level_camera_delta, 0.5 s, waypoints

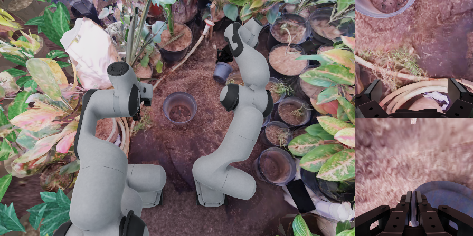R 258 1036 728, -45 88 -12, 87 41 -26, 5. L -194 826 316, 0 100 -4, 1 -4 -100, 85. Camera 1124, -1 95 31, 100 1 0

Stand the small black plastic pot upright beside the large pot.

R430392473499513486495
